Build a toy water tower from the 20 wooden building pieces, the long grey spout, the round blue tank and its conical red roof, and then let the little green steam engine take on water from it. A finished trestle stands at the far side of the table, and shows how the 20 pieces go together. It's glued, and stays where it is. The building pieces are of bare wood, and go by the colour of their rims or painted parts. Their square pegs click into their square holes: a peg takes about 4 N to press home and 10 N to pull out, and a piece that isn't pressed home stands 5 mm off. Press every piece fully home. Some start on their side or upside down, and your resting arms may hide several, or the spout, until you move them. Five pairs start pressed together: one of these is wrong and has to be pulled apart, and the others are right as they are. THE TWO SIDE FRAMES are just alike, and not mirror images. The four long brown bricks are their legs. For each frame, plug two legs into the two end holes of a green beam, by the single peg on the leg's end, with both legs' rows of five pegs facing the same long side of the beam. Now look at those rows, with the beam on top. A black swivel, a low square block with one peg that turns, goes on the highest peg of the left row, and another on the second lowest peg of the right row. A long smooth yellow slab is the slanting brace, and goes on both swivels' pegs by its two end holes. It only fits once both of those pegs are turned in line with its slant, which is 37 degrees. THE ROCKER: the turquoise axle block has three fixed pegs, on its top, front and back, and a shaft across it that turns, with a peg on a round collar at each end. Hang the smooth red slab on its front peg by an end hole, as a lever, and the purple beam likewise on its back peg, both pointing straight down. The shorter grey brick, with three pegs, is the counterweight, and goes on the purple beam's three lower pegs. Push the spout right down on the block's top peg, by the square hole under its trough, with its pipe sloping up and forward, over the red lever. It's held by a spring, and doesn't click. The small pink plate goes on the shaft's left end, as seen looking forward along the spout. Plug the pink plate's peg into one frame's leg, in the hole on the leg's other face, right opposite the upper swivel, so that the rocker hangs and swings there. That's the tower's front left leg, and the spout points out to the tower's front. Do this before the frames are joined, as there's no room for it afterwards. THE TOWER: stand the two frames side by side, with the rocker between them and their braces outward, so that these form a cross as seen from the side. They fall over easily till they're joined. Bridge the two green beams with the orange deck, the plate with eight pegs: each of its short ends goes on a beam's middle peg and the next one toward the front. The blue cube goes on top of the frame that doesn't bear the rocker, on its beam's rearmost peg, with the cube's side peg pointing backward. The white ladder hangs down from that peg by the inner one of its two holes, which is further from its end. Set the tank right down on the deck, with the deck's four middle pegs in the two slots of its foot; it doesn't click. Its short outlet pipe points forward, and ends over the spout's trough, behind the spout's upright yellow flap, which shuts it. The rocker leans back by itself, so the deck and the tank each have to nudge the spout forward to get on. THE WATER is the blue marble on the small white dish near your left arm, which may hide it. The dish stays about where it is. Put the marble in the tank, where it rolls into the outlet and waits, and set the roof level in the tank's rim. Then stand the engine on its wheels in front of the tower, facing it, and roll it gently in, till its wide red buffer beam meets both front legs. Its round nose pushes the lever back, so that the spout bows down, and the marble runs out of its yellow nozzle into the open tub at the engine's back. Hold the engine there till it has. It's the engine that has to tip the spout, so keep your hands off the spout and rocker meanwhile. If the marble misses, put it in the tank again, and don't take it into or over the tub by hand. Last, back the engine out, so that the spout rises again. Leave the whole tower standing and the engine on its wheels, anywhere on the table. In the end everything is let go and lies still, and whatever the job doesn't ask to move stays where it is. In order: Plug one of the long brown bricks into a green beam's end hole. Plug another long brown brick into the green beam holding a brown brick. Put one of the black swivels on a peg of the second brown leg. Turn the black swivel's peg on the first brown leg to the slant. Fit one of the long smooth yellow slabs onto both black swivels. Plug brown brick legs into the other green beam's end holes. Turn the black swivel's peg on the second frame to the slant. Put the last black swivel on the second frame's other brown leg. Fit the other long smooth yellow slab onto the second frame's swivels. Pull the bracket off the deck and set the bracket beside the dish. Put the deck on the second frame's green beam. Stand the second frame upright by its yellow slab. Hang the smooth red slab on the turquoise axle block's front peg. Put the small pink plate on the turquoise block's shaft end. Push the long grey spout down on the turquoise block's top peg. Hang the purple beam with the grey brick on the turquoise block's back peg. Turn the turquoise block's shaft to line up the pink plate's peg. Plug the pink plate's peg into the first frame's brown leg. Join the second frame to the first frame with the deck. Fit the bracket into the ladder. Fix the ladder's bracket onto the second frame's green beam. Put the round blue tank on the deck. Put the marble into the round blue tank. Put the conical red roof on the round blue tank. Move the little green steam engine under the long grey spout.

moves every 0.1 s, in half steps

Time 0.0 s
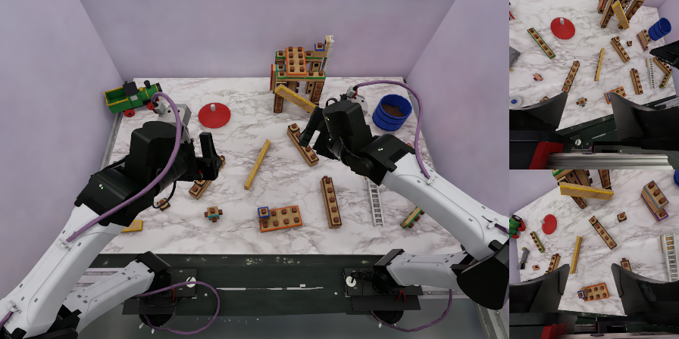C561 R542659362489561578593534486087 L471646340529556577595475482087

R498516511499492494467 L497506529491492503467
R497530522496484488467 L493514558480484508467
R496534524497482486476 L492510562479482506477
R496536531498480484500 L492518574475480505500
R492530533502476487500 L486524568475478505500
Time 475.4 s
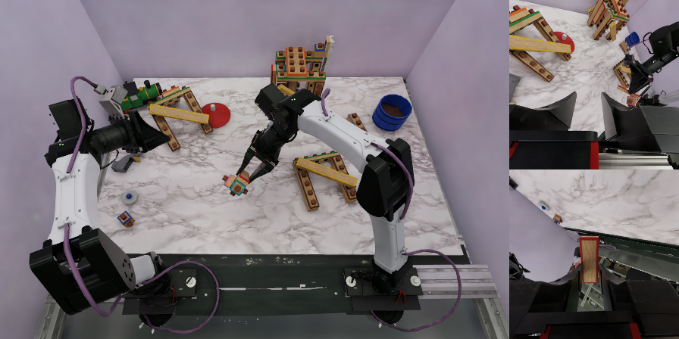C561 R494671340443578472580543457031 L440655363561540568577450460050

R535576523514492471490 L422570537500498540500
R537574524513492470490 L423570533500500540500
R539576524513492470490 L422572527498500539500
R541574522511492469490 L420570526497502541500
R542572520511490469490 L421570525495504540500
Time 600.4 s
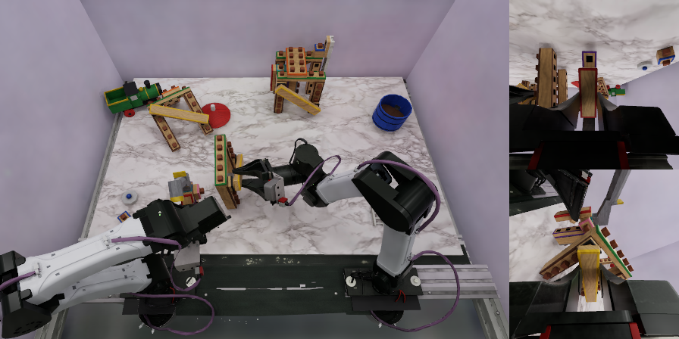C561 R487677342402501479487421560031 L458682322491589544402500482031

L504498501
R502504501 L504500501
R502510501 L504500501
R502510501 L504498501
R502518501 L503498499
R502526501
R503526499
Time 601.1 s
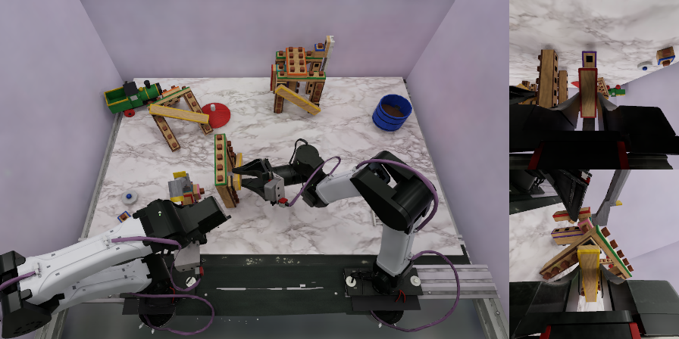C561 R486677342402500479488420558031 L458682322492589544402500482031

R503522499
R503516499
R503514499
R504516498
R504516498
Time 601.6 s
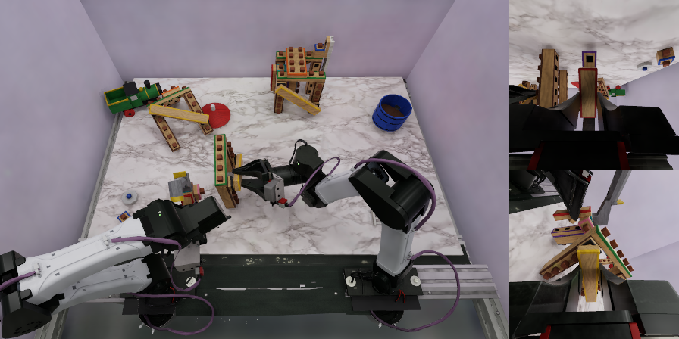C561 R486678342402500479488420558031 L458682322492589544402500482031

R504516498
R504514498
R504512498
R504508498
R504508498
R504508498
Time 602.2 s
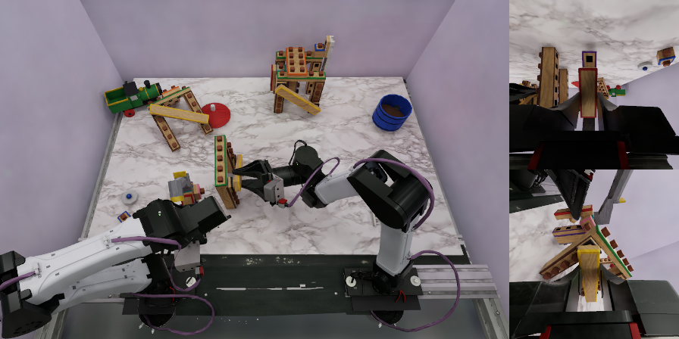C561 R486679342402500479487420559031 L458682322492589544402500482031

R503506499
R503504499
hold
hold
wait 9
L514492504
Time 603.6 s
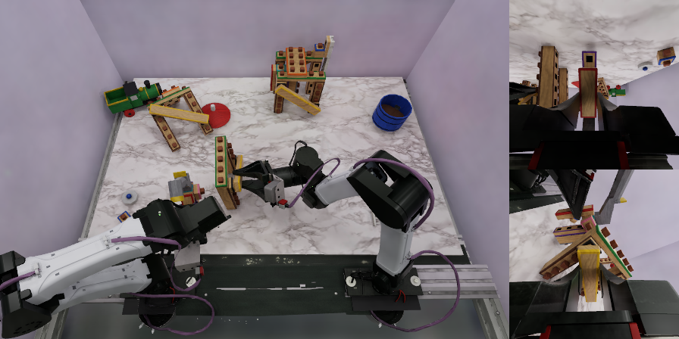C561 R487679342402500479488420559031 L458682322492589544402500482031

L526484508
L533488508
L532500507
L522510503
L518510502
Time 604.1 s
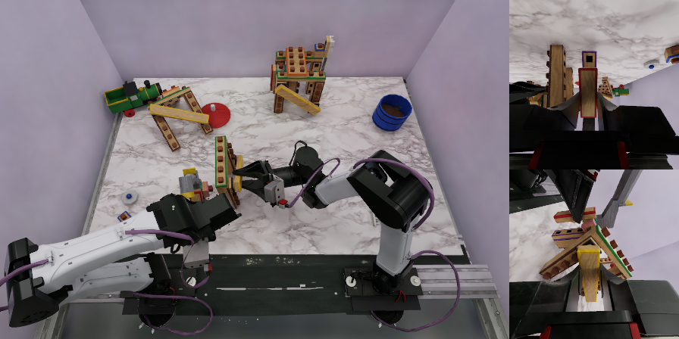C561 R487679342402500479488420559031 L464681323492590543401499483031

L517504504
L518504505
L518504505
L515504503
L508502503
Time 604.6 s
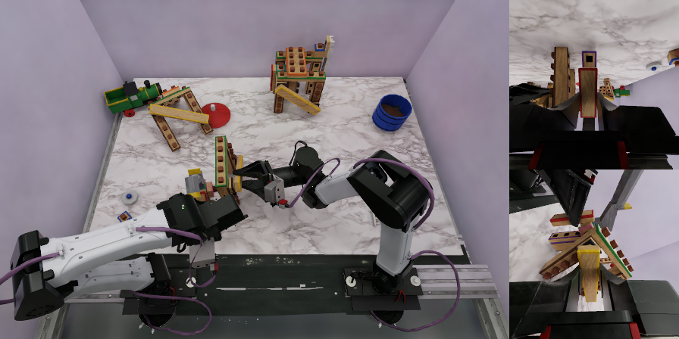C561 R487679342402500479488420559031 L466682323491590543402499482031

L508498503
L507498504
L507498504
L507498504
L507498504
L507496504
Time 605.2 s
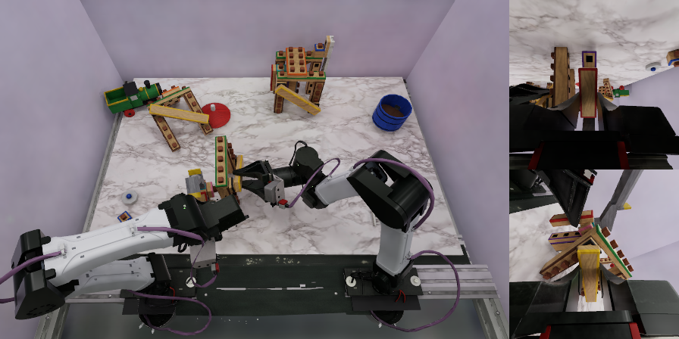C561 R487679342402500479488420559031 L467682323491590543402499481031

L507496504
L505496503
L505496503
L505498503
L499498502
L494500501
L490500501499500497490
L484502499
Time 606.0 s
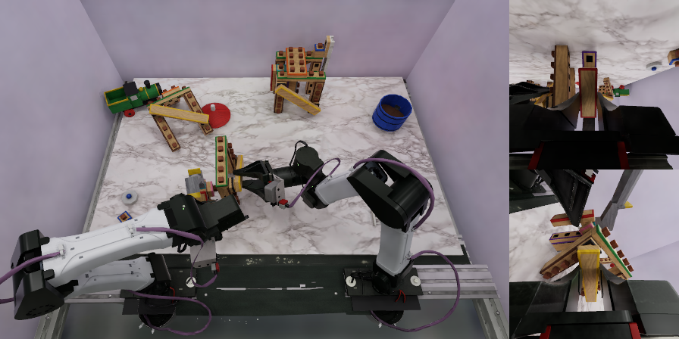C561 R487679342402500479488420559031 L467681324492589544402501481031

L479506498
L481508497
L481512497497500505490
L480518494494500508490
L480518494494500508490
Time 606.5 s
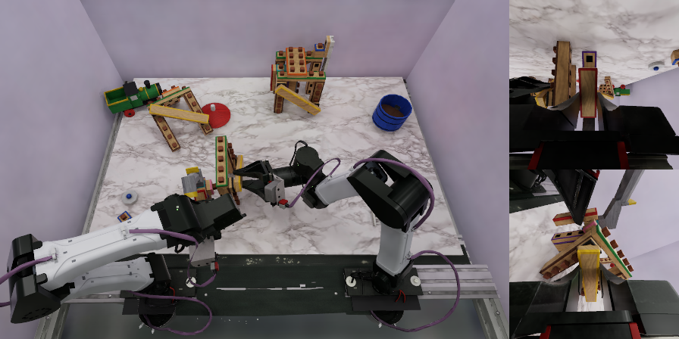C561 R487679342402500479488420559031 L467680324495589546402504481031

L480518494494500508490
L480518494494500508490
L481518492494500508490
L481516492494500508490
L484510492494498506490
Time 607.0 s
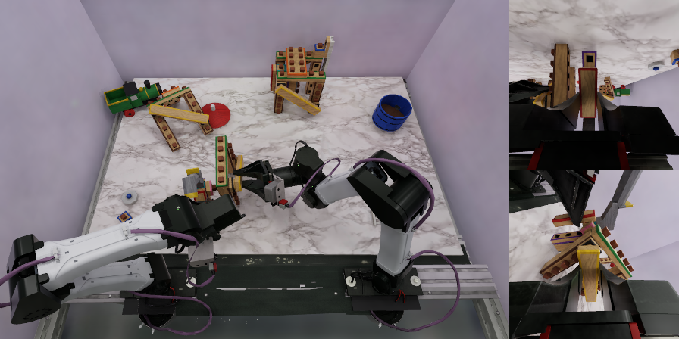C561 R487679342402500479488420559031 L466681324494589545402502482031

L487506494495498504490
L490504493
L493504493
L493504493
L495502497
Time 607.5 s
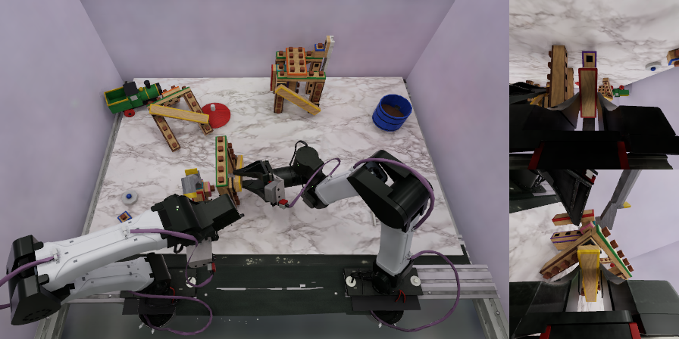C561 R487679342402500479487420559031 L465682324492590544402500482031

L497502498
hold
hold
L502500504506502499490
L504500505513504499490
L504502508517504497490
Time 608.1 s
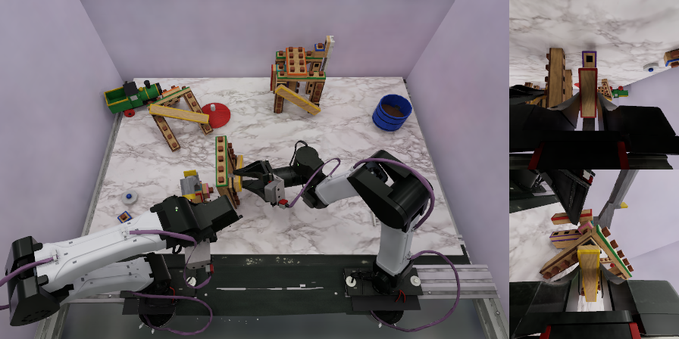C561 R487679342402500479487420559031 L464683323491590543402499482031

L508498513522504496490
L512494518525504495490
L513492521528504494490
L513490523528504494490
L512490522529504493490
